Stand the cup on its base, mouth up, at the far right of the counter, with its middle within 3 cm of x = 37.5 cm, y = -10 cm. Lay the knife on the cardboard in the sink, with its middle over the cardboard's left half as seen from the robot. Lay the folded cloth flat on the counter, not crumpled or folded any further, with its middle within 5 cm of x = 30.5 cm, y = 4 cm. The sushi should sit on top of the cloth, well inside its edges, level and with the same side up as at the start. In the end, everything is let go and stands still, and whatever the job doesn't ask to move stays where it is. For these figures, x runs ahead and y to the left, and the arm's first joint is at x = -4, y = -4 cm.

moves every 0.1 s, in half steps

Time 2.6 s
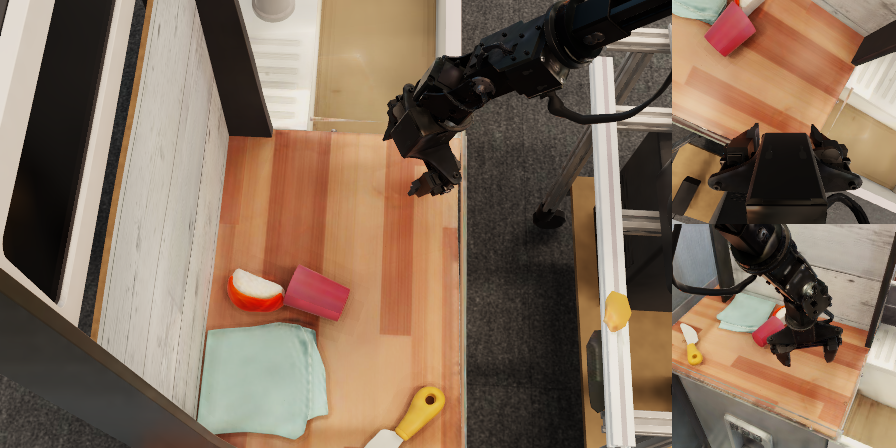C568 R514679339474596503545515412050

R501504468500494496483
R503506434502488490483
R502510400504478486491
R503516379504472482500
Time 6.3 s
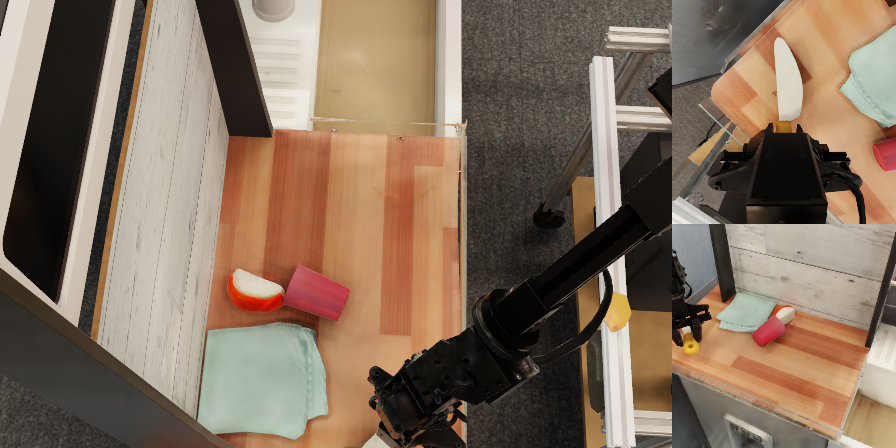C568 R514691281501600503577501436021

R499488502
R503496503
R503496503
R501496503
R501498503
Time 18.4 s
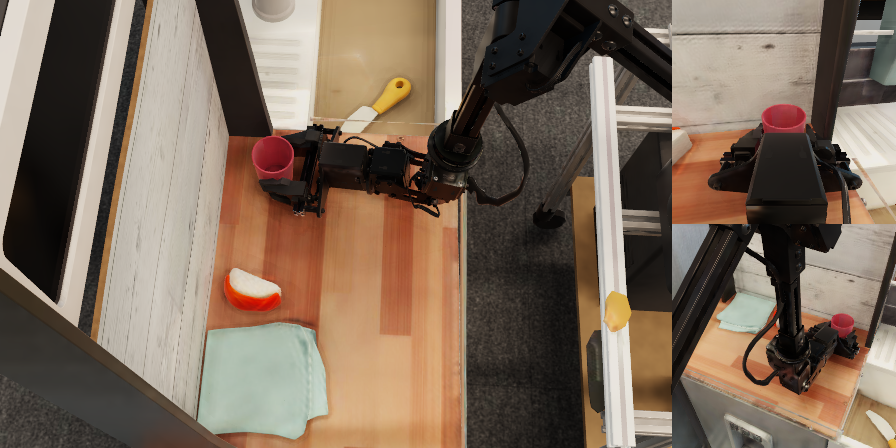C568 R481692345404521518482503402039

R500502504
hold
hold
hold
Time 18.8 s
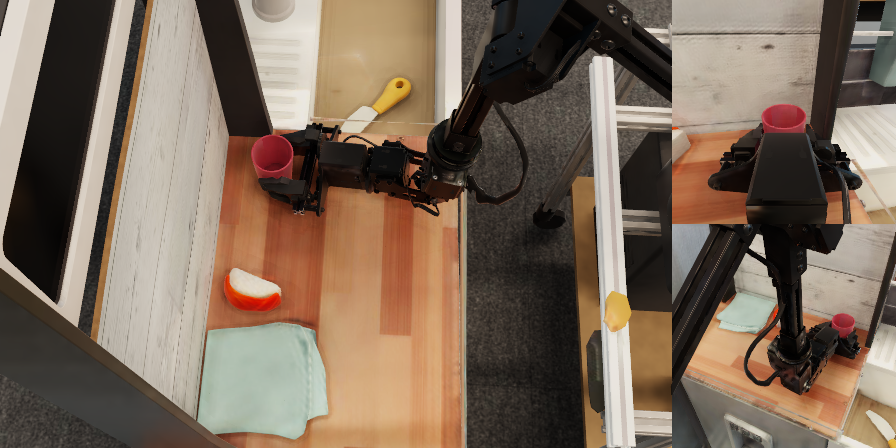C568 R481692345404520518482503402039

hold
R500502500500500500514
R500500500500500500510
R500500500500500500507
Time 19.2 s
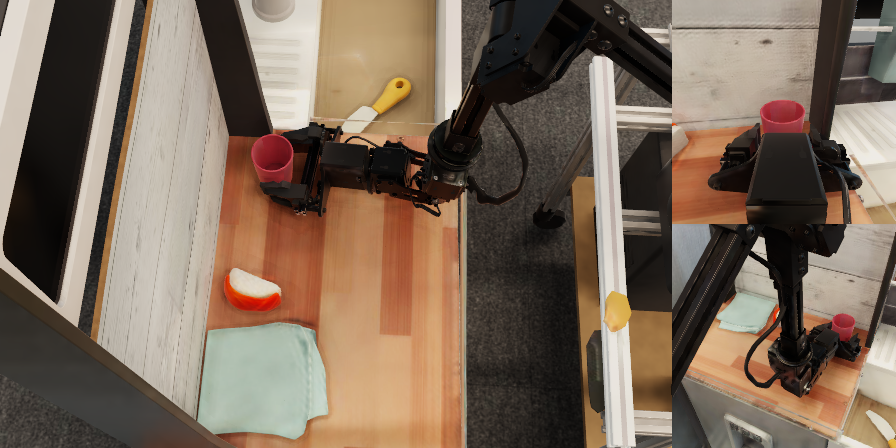C568 R481693346404521519482503402047

R496494498
R497496497
R498496499
R517480496
R536466492
R546456490
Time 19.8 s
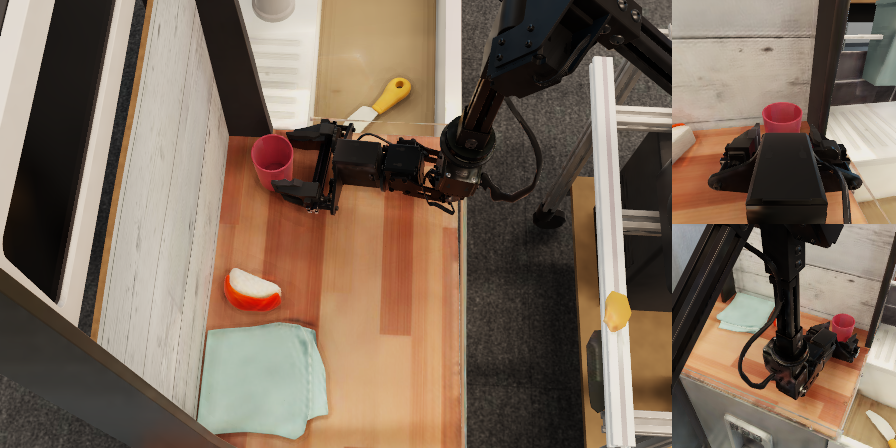C568 R485689345404521519482503402048

R549454488
R537460475490496483500
R524464465481494468500
R509462454477492464500
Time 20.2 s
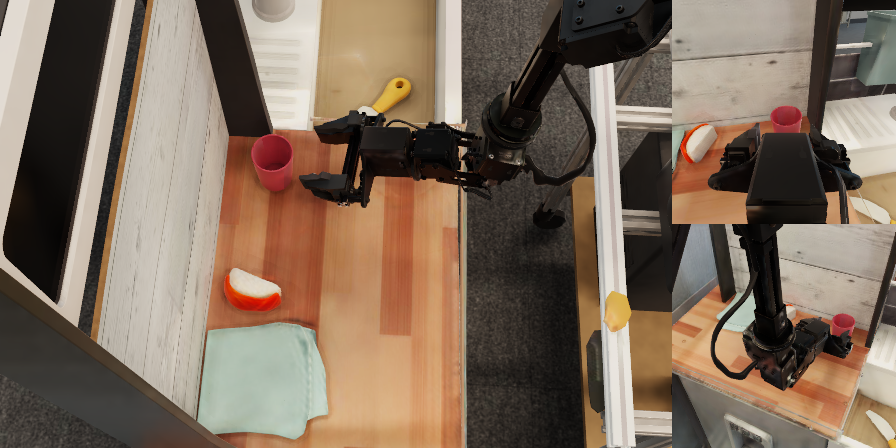C568 R492682341409537516483498402048

R502468446477490462500
R496470444479492463500
R494476443481494459500
R484482443485494459500
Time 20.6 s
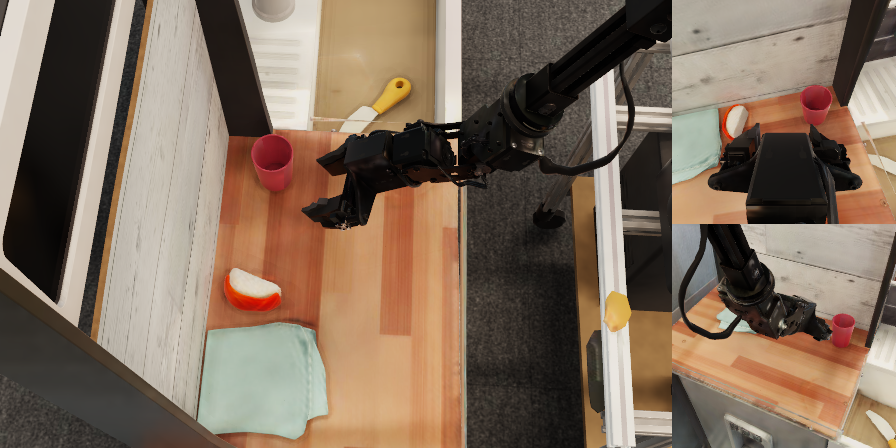C568 R494681333424565505483489402048

R474484445488494462500
R469492445490498458500
R469500447495500456500
R462506446496504459500
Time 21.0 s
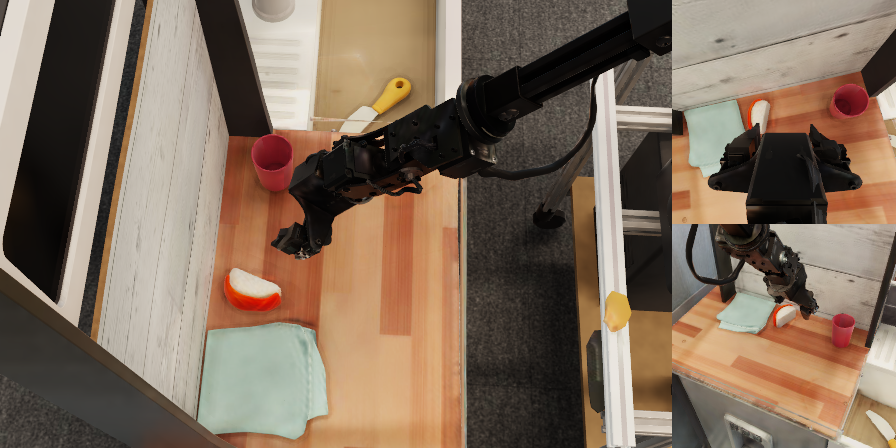C568 R487679323452587500479488403048

R462520446498506455500
R459526449503506453500
R457528449506508457500
R467544460506504470500
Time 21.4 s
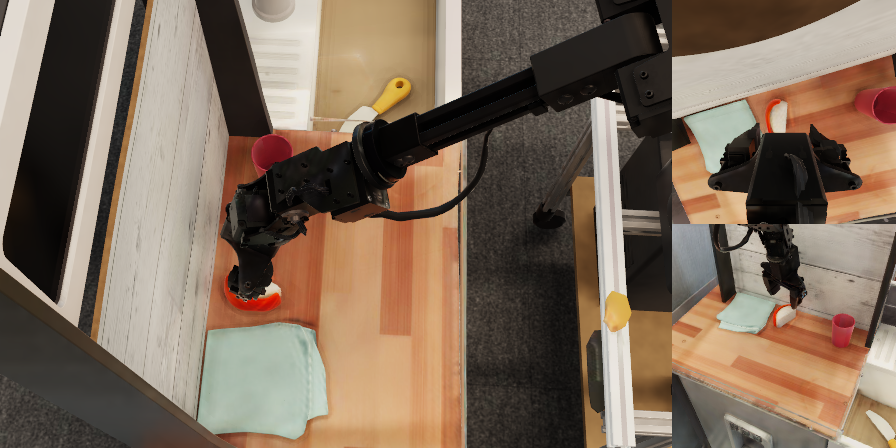C568 R480683314481598503471497404048

R480558472504502482500
R497540486502502490500
R501514492
R501502492
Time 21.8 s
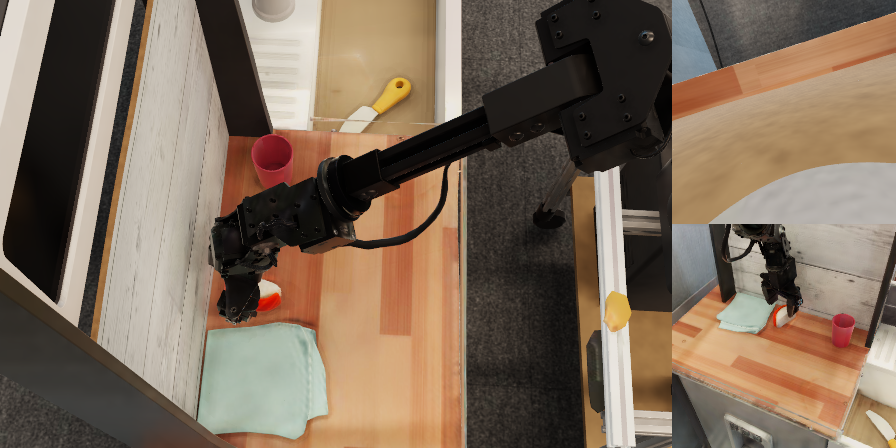C568 R479690313488599504470501405048

R501500492
R501500492
R501500494
R501500494
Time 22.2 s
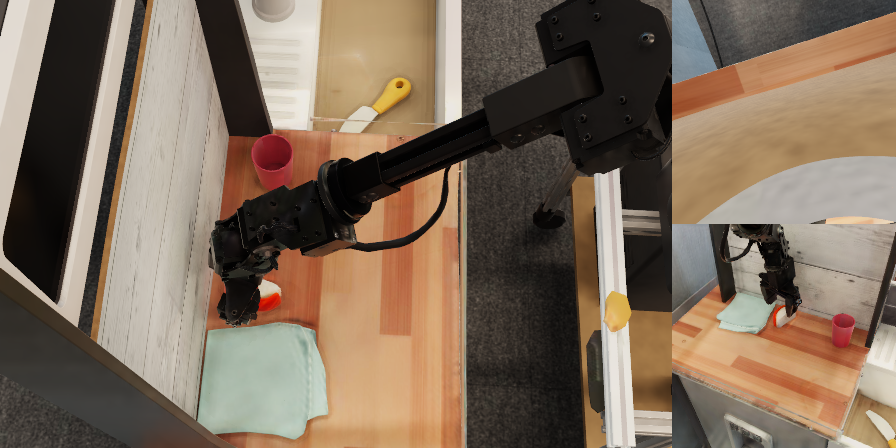C568 R479690312488599505470501405048

hold
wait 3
R499518502
R499536502498502499500
R501540503
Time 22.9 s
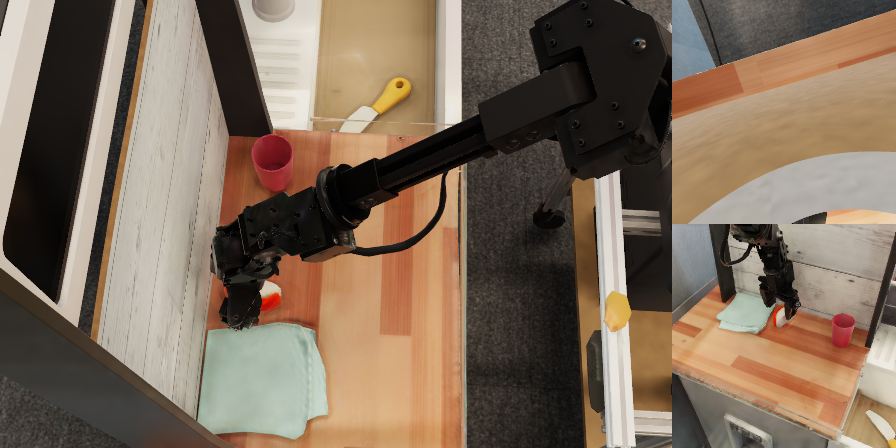C568 R479693312489599505470501405048

R501540503
R499522502500502500471
R499508502500502500471
R497502501499500502483
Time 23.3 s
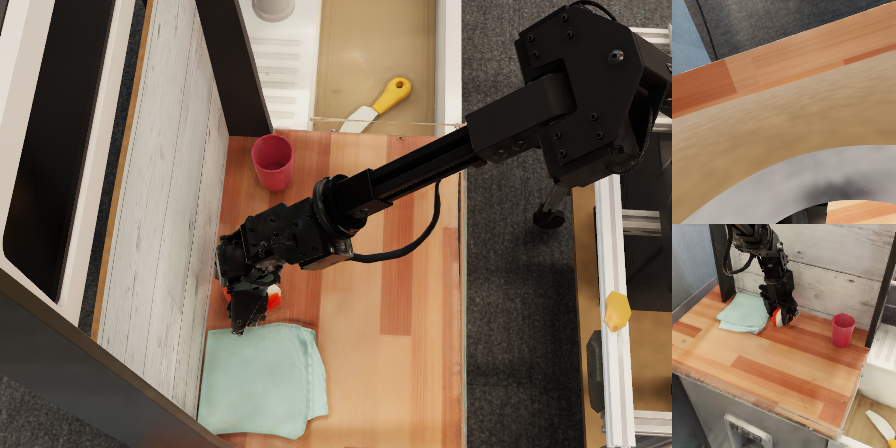C568 R479697312490599505469501405030

R497502501499500502489
R497500501500500500489
R499500502500500500489
R499486502
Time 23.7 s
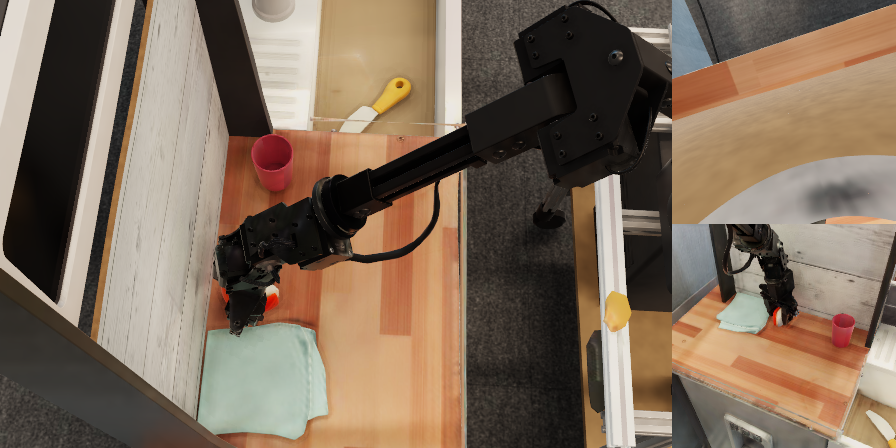C568 R479697312489599505469501405030

R501470503
R502462501
R499458502
R500474500
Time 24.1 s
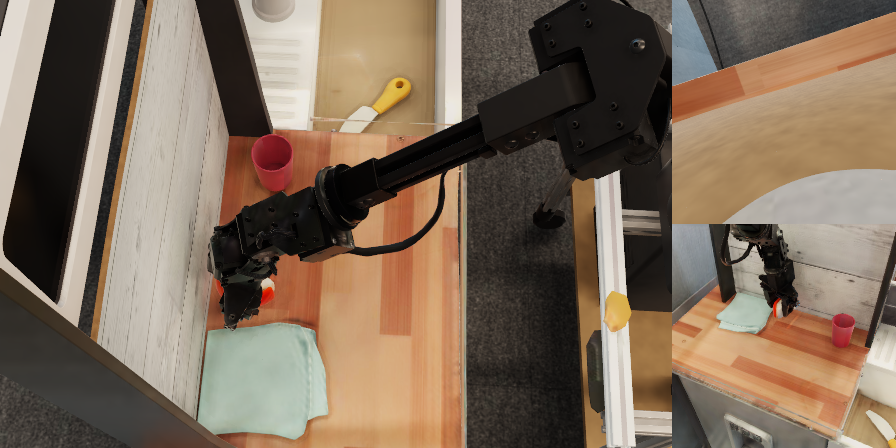C568 R478692312488599505469501405030

R503490499
R504496502
R504496502
R502496501
R502496501
hold
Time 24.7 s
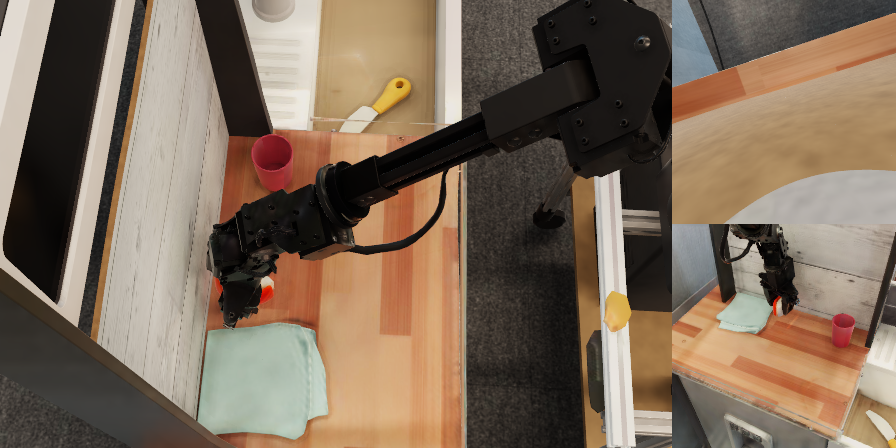C568 R478691312488599505469501405030

hold
hold
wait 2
R506498476
R511498450
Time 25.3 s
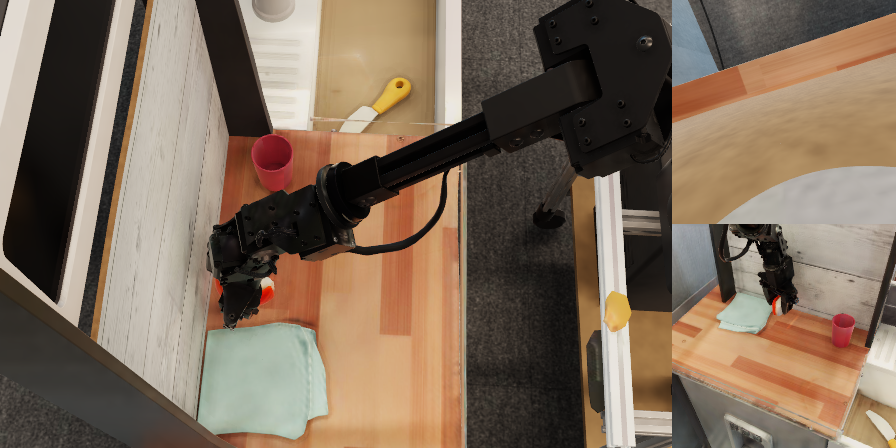C568 R478690310488599504469500405030

R516496418
R521498396
R516514418
R509530445
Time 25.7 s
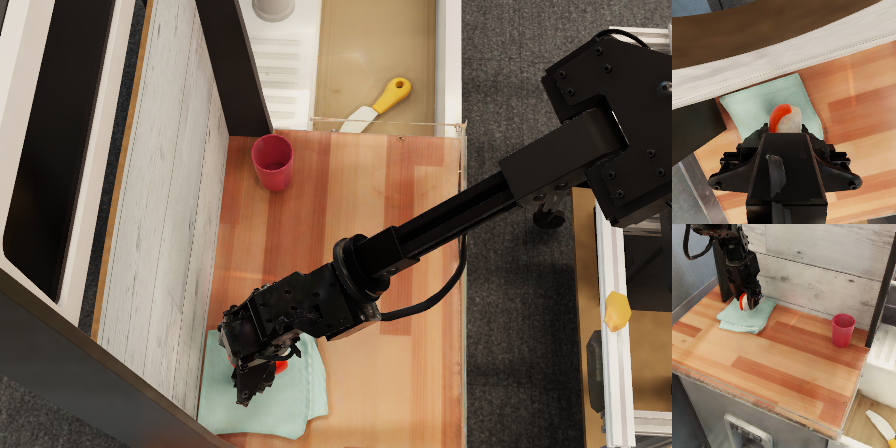C568 R482690294488599504470500405030

R502534475
R502536495
R499520497
R497508497
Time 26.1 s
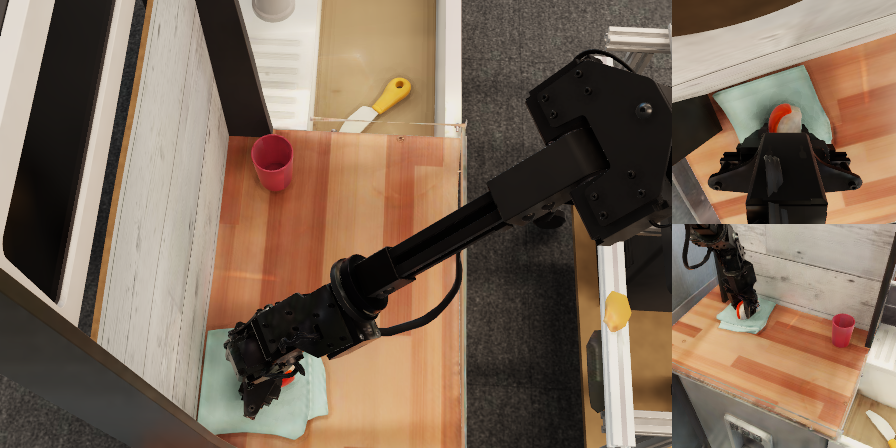C568 R483695293490599505469502405030

R495504496
R497504497
R497504497
R497504497
R499502497
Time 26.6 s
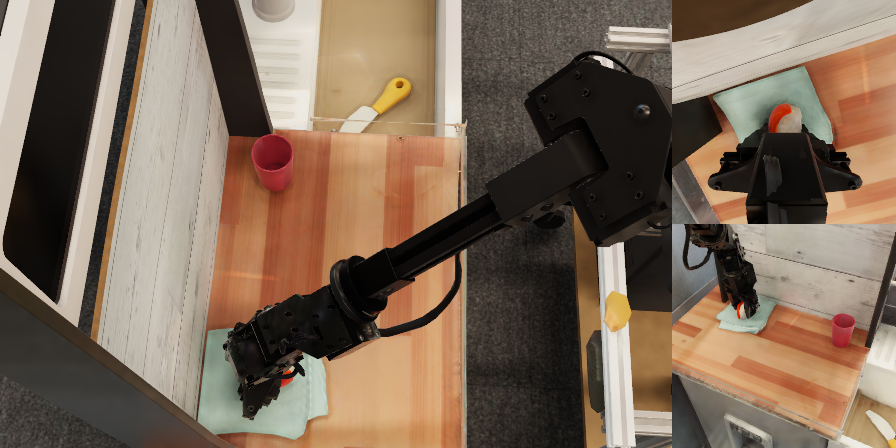C568 R483695293490599505469501405030

hold
hold
hold
R498502499500500500519
R499502502500500500519
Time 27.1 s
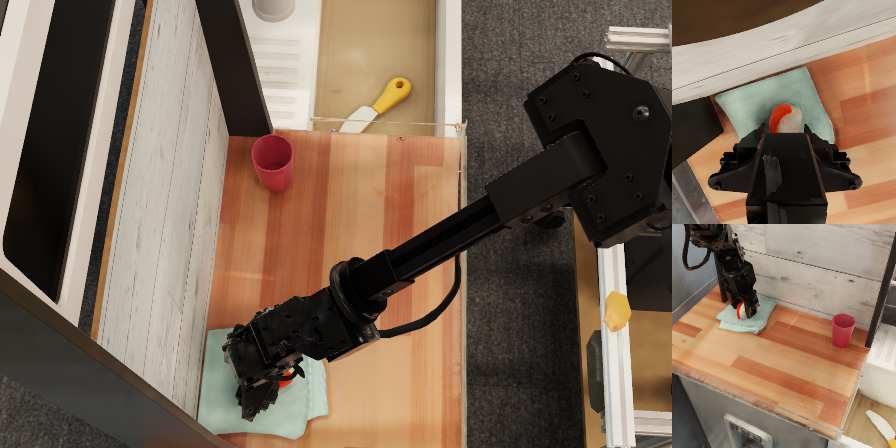C568 R483696293489599505469501405041

R500500500500500500513
hold
hold
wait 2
R502506501496500489500
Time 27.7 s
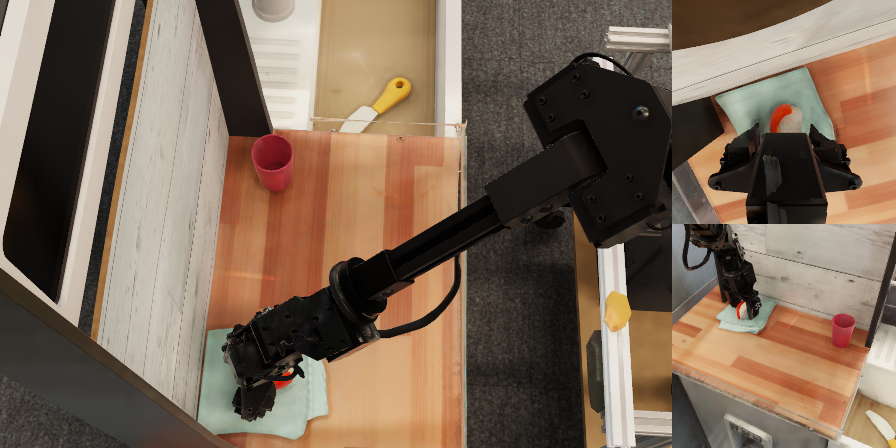C568 R483696293489599505469501405048

R503514499494500480500
R500518500491502476500
R500518504491502476500
R498510510495504487500
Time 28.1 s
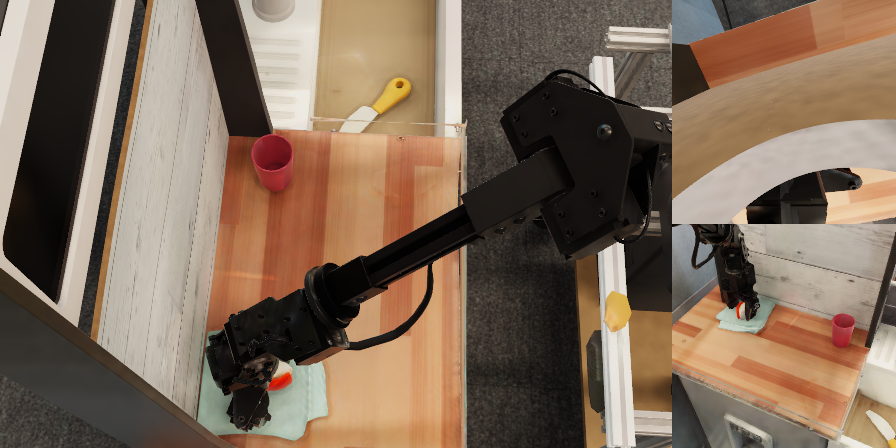C568 R483697290502600500471501404048

R498508510
R518508523
R535506539
R547504553
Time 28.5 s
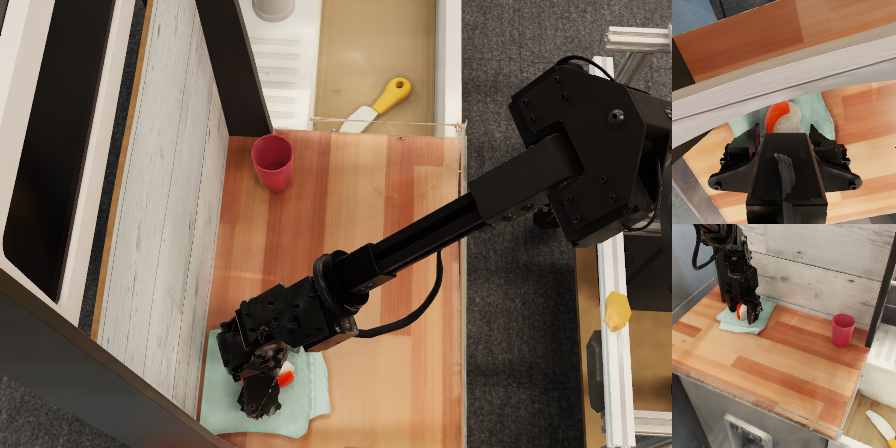C568 R486697294502600500472501404048

R548506556
R547504553
R548504554
R551504553498504495500
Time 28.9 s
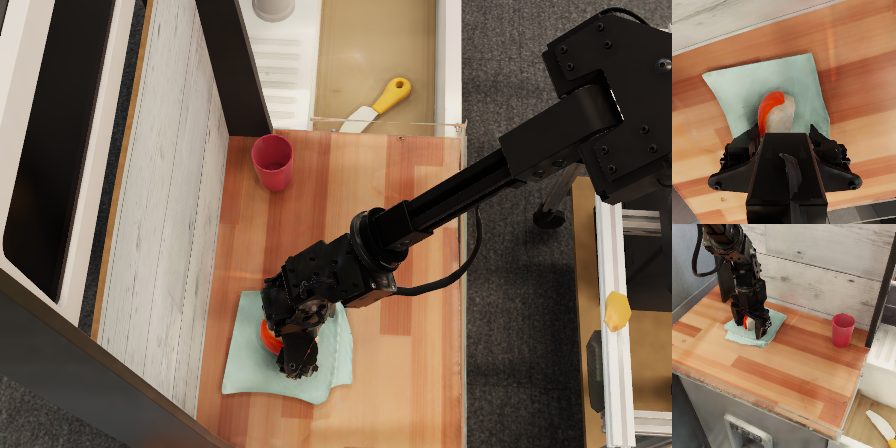C568 R494697303502600500472501404048

R551506553498504495500
R549504552499506497500
R549504552500506496500
R535462535498504495500
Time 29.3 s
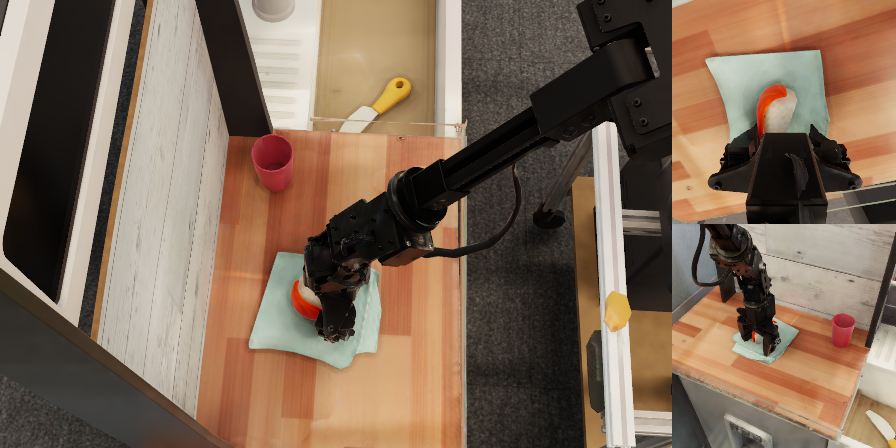C568 R503697311503600500471501404048

R518420519498504495500
R499436506
R494472504
R502496505
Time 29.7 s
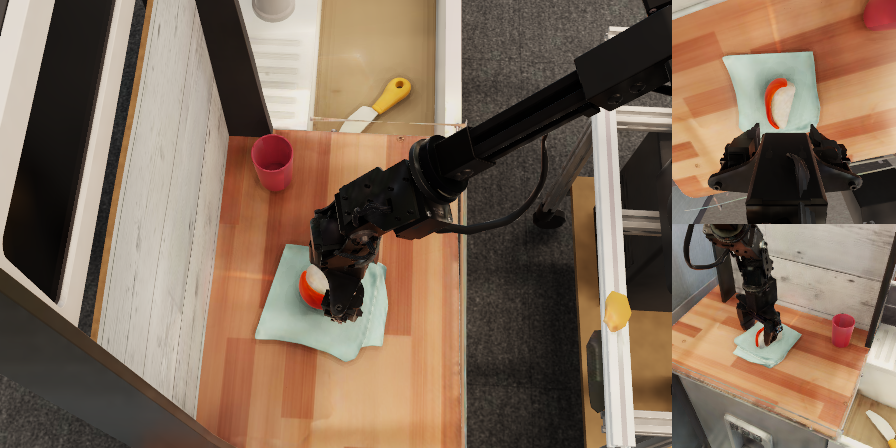C568 R503688312503600500471501404048

R503500503
R504500506
R502500505
hold
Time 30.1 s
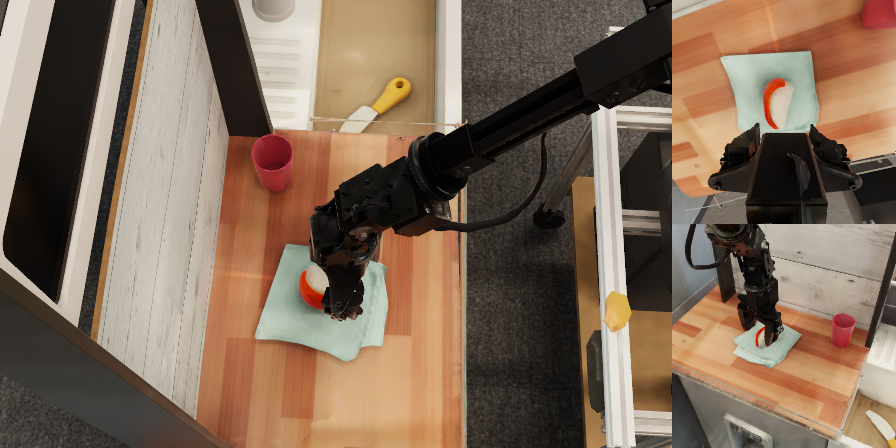C568 R503688312503600499470500405048

hold
hold
hold
R515482505
R529464508
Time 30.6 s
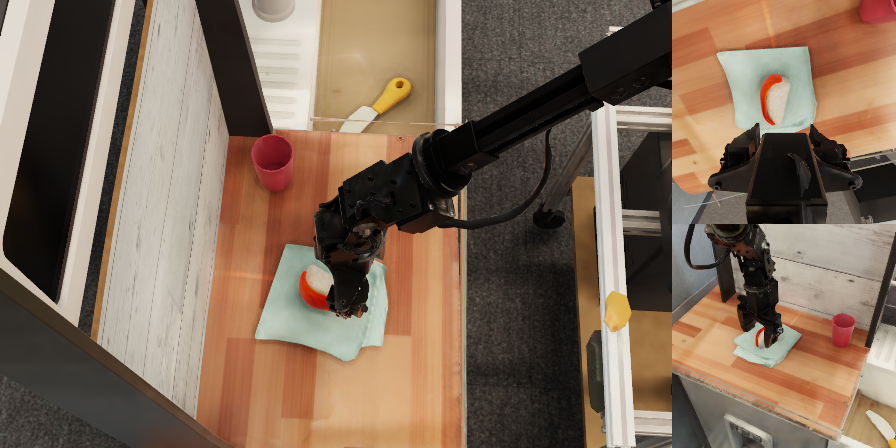C568 R505686313505600499470501405048

R537458510
R537462510
R525478507
R507492503
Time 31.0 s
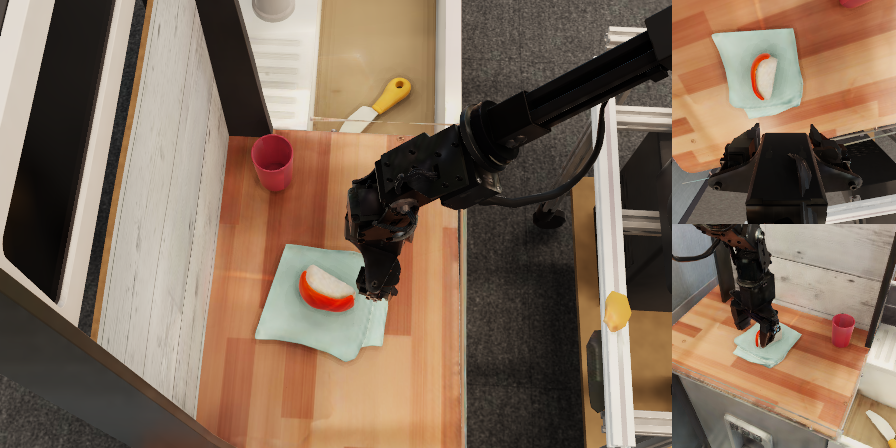C568 R511680315504600499470500405048

hold
hold
hold
hold
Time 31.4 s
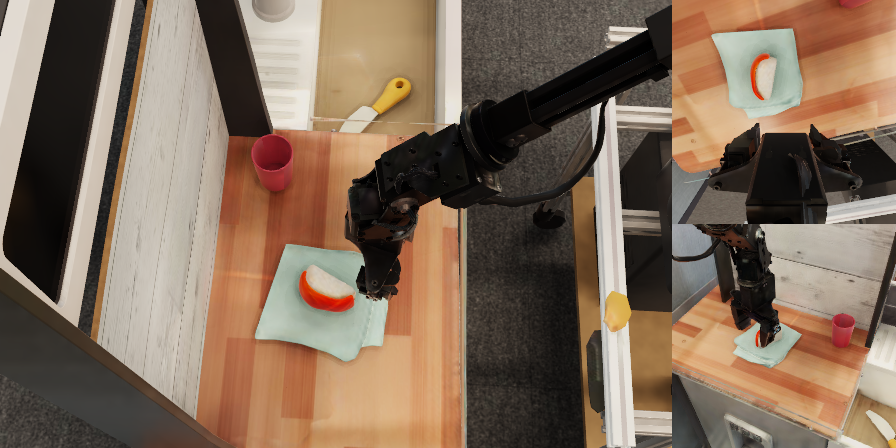C568 R511680315504600499470500405048

hold
hold
hold
hold
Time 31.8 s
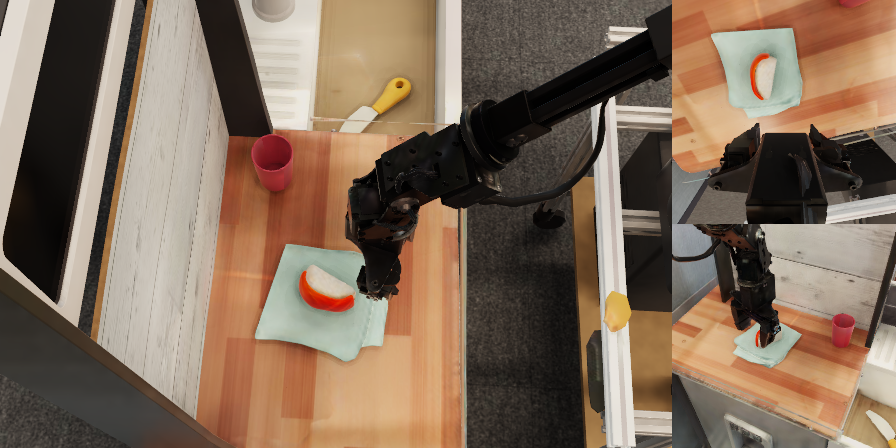C568 R511680315504600499470500405048

hold
hold
hold
hold
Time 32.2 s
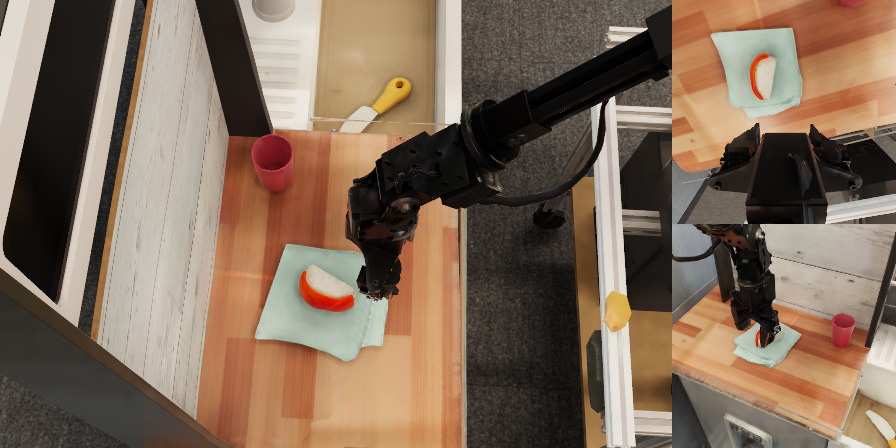C568 R511680315504600499470500405048

done
